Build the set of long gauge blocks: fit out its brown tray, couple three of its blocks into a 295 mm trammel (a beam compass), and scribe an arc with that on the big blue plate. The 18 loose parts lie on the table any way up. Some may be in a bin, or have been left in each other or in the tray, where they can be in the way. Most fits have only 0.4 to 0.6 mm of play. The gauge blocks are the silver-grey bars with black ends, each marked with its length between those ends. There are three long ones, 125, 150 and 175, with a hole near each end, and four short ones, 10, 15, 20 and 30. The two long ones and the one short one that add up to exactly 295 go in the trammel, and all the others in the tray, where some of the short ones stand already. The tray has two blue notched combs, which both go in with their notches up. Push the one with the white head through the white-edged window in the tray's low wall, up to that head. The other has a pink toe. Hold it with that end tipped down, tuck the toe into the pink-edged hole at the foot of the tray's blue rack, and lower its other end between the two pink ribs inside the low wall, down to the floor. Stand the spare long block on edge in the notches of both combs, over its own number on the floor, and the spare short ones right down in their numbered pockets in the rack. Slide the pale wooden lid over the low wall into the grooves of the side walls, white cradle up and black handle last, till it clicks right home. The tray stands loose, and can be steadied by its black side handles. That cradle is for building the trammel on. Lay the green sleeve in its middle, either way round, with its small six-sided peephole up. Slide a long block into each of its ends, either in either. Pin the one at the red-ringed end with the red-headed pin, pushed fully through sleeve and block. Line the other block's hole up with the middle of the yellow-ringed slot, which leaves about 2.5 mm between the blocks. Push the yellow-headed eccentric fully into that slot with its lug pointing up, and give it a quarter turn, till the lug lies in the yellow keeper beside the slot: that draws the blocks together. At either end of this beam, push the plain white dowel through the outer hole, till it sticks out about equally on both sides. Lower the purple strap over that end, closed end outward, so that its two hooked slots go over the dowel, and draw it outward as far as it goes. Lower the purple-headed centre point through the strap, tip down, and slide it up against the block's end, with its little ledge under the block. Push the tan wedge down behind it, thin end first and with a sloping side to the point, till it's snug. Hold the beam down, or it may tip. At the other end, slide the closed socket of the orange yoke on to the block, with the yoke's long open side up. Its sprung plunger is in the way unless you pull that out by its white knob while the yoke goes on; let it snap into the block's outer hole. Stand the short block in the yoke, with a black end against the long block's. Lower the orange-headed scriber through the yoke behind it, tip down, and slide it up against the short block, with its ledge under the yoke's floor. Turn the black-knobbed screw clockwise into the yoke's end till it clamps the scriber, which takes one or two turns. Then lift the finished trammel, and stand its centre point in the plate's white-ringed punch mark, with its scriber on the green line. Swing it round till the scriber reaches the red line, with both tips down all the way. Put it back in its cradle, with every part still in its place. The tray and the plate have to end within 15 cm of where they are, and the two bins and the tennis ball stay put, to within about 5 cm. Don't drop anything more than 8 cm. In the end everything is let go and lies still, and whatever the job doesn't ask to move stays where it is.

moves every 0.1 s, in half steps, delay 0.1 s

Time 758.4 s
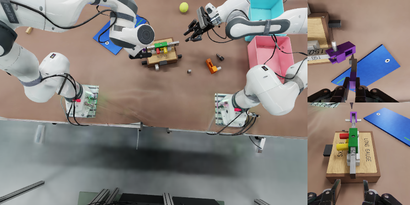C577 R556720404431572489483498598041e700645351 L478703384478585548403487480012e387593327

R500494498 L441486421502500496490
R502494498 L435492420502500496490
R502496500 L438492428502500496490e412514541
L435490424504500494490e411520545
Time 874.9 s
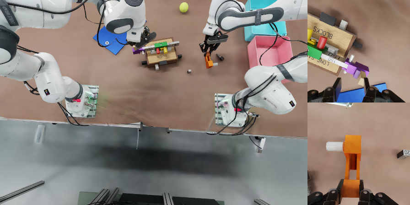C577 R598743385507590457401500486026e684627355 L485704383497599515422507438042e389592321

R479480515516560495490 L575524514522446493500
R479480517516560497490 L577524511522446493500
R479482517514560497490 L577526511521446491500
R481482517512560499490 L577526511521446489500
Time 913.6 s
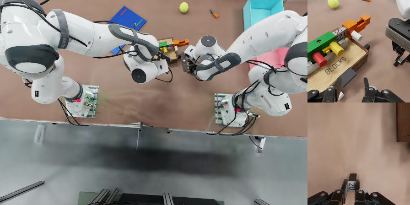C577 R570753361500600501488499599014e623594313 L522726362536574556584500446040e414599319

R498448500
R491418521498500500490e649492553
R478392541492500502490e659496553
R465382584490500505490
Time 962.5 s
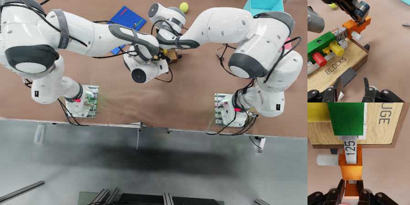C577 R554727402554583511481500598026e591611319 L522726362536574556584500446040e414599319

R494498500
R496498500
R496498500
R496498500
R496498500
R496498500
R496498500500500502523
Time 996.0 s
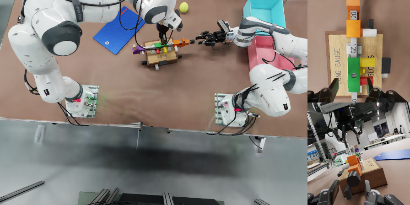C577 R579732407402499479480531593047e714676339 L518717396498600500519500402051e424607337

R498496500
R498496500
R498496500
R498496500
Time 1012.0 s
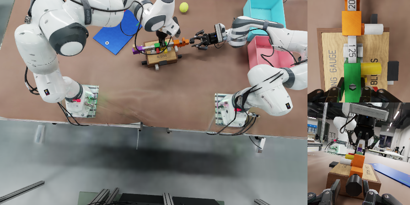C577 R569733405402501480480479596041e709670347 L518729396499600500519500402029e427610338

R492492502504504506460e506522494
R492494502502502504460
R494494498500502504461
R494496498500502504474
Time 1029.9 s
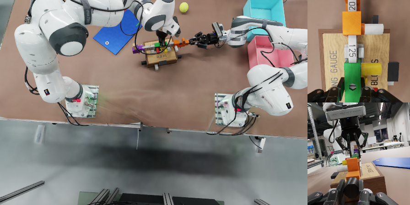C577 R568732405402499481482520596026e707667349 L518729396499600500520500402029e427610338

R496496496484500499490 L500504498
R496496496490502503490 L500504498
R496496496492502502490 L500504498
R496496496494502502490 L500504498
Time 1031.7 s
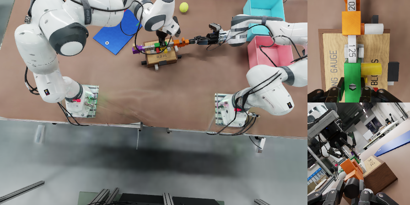C577 R568732405401498483485563576028e704659352 L518729397499600500520500402029e427610338

R498498496
R498498496
R498498496
R498498496
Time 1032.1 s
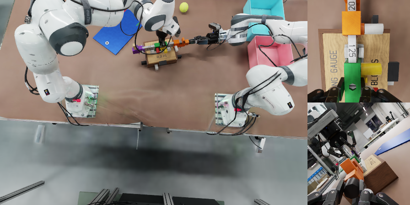C577 R568732405402499482485564575028e703658353 L518729397499600500520500402029e427610338

hold
hold
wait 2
R498498496470500496490
R498498496435500488490
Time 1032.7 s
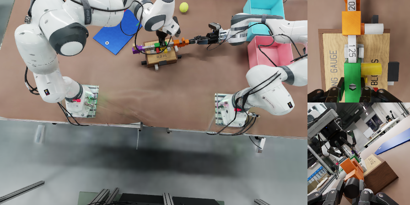C577 R568732405402499481485565574028e702657354 L518729397499600500520500402029e427610338

R498500498407500484490
R498502498397498478490
R500502500427498482490
R502502502461498488474
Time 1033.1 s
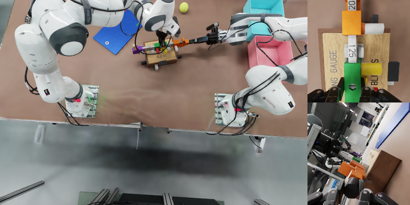C577 R567732405402497482490591539026e700653355 L517729396499600500520500402029e427610338

R502502502484498493474
R502502502490500499474
R502502502494502500490
hold
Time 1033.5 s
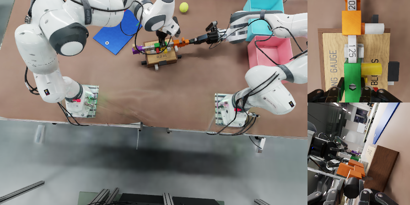C577 R567732405402500480494595530027e697649357 L517729396499600500520500402029e427610338

hold
hold
hold
hold
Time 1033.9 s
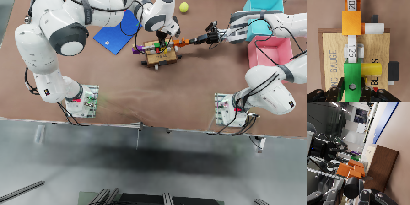C577 R567732405402500481494596528027e697649357 L517729396499600500520500402029e427610338

hold
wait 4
R502502502468502494490
R502502502433500488490
R502502502407500482490
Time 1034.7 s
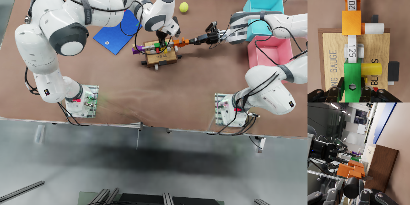C577 R567732405402498482494598520027e697650357 L517729396499600500520500402029e427610338

R502502502397496478473
R502502502427494482472
R502502502463492484473
R502502504489494487490
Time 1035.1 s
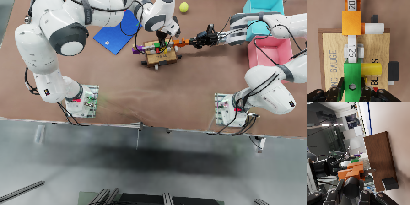C577 R567732404401494484499596473027e696650358 L517729396499600500520500402029e427610338

R502502504499494488490
R502502504503494490490
R502502504506496492490
R502502504508496492490
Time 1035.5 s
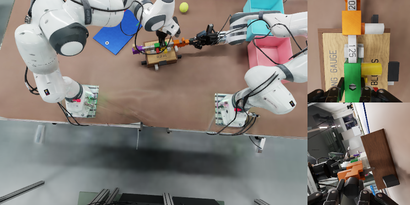C577 R567732404402495483501595468026e694648358 L517729396499600500520500402029e427610338

R502502504508496494490
R502504504506498496490
R504504504
R504504502
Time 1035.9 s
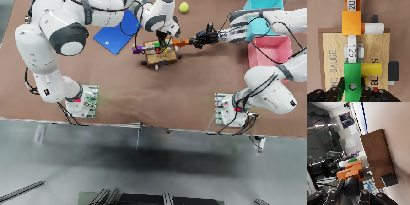C577 R567732404402499481505595469026e692644359 L517729396499600500520500402029e427610338

R504504502
R504504502
R504504502
R504504502500502502518
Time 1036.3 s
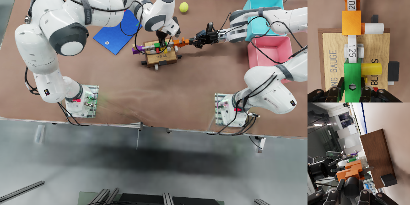C577 R567732404402499481505595470026e691643359 L517729396499600500520500402029e427610338

R504504502500502502519
R504504502500502500519
R502500502500502502512
R494488500
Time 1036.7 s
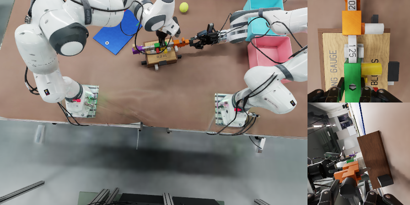C577 R568734404402501482506595470044e691643359 L517729396499600500520500402029e427610338

R490484501
R490484501
R492486500
R496490502
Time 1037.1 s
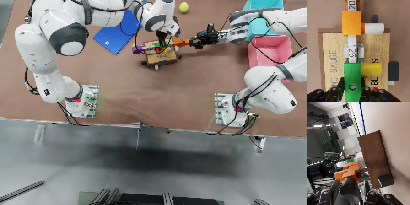C577 R568734404402500481506595471045e691644359 L517729396499600500520500402029e427610338

R500494502
R504498502
R504500502
hold
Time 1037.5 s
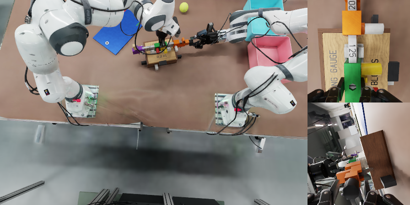C577 R567733405402499482504596471045e692644359 L517729396499600500520500402029e427610338

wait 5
R500502496
R500502496
R500502496
R500502496
hold
R520502501
R534502504
R540502506
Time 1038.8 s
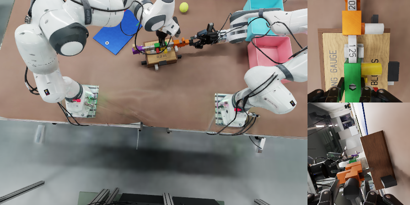C577 R568733405402498482504595470045e692644359 L517729396499600500520500402029e427610338

R549500507
R548498505
R544498503
R540498504
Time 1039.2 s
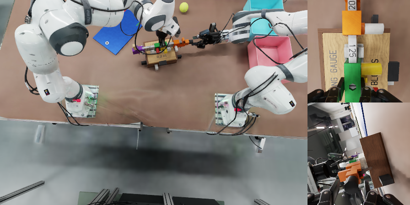C577 R572733406401499484504595470045e694645357 L517729396499600500520500402029e427610338

R538498504
R536496504502494498500
R536496502502494498500
R534496502502494498500
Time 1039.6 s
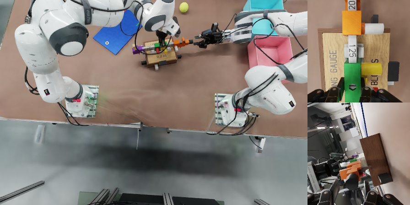C577 R575733407401498484503595470045e695645356 L517729396499600500520500402029e427610338

R530496500
R526498498
R522498499
R518498497
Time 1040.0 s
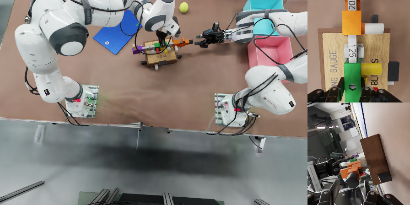C577 R577733407401498484503595470045e696644355 L517729396499600500520500402029e427610338

R518496497
R518496497
R516498499
R510500499
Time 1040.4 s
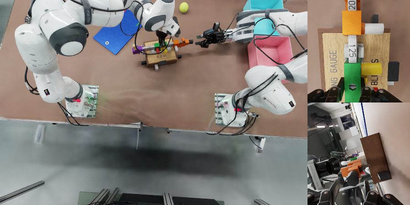C577 R578733407402498483504595470045e696644355 L517729396499600500520500402029e427610338

hold
hold
R494504498
R494504498
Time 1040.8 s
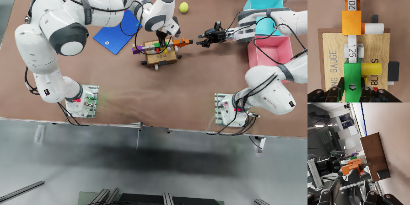C577 R580732407402499482505596471045e695642355 L517729396499600500520500402029e427610338

R496504500
hold
R500500504
R502500504
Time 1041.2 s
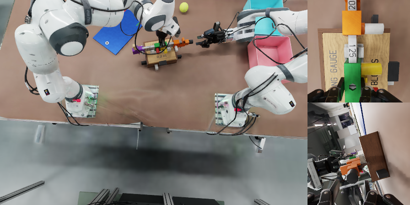C577 R579733406402500481505595471045e694642356 L517729396499600500520500402029e427610338

hold
hold
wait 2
R500492504514500493460 L500494500
R500484508525500486460 L500490500
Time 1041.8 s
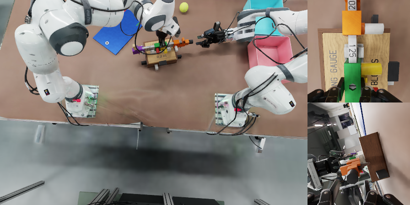C577 R579733407402500481505596471044e694642355 L517729396499600500520500402029e427610338

R501478510539498478460 L500484500
R502472508546494471474 L500478500
R504470500550492467489 L500470502
R508474492550490465500 L500464502
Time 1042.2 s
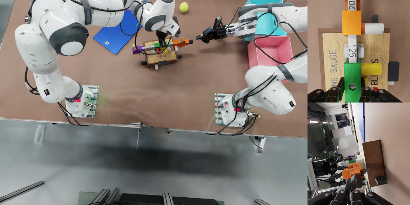C577 R579730411402509481512598486003e692636354 L517729396499600500520500402029e427610338

R509478487550488465500 L500450500
R511482485548486465500 L500438500
R513484487548484467498 L500424500
R513486491546484467498 L500412498
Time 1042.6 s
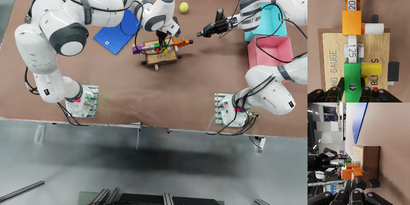C577 R579725413406528480526596510003e686624349 L518729396498600500519500402029e427610338

R514486493546482467498 L500414502
R514486495546482467498 L496418502
R516486497546478467498 L492426502
R518486497544478467498 L488434507
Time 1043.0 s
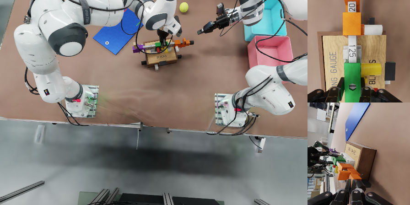C577 R579722414413545480537587533003e678614344 L519726395499600499518500402029e427610338

R518486499542476467498 L487440511
R518486501542474465498 L481444515
R520486501542472465498 L477452517
R520486505540472466498 L477466515
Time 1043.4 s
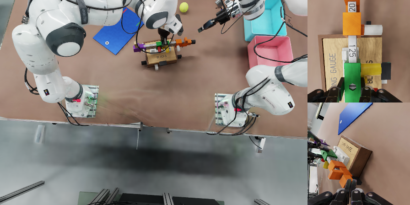C577 R579718415422560480542573553003e670606339 L520721394500600499518500402029e426609337

R520486507540470466498 L483482513
R521484511538468468498 L488500507
R521482515536468470498 L496512502
R519480517530470472498 L500516498
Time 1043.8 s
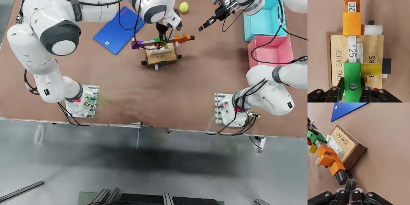C577 R580715415436574481542556571003e660600333 L518716397499600499520500402029e423607337

R519480515527474476498 L502514496
R519480513523474479498 L504512498
R519480513521474479498 L508508500
R519478513519474479498 L508504502
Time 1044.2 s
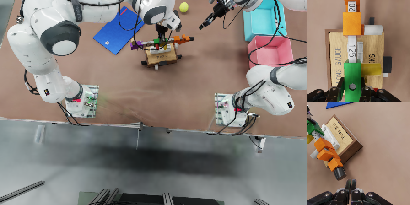C577 R580713417447583483538542583003e652597330 L517717396498600499520500402029e423607337

R517482511513480485498 L508502504
R512486507510488491498 L506500504
R510490505506492496498 L504498504
R510492505504494498498
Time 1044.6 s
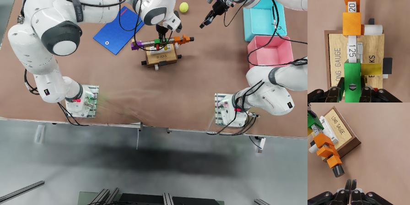C577 R581712417454587484534534588003e648596328 L517718396498600500520500402029e424607337

R510492505
R510492505
R510494505
R508496504
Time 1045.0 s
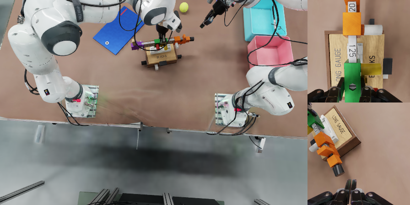C577 R582711418455588484533534588003e648596327 L517718396499600500520500402029e424607337

R504498502
hold
hold
hold
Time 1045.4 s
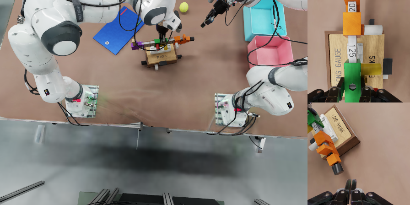C577 R582711418455588484532533589003e647595327 L518718396499600500520500402029e424607337

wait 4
L479482511500498500490
L461462524500494500490
L456456527500494500490
L438444532498490500490
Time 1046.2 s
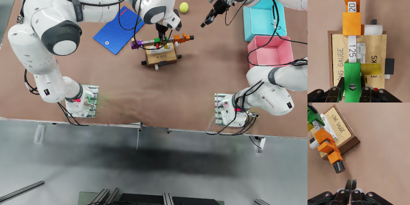C577 R582711418455588484532532589003e647595327 L517717398499600501521501402029e423607337

L426440532498490500490
L431450522498492500490
R477498489512494495498 L421460523498490498490
R463502480519490491498 L413470523498490498490
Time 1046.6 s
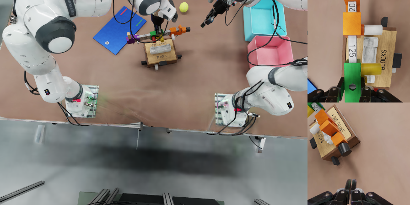C577 R582710418455588484532532589003e645595326 L510710406499600501527502404029e419605337

R461500480523490489498 L426482510496494498490
R479512483523494481498 L438488502496496500490
R475508485533492476498 L434490506498496498490
R461498482539488478498 L425492515498494498490
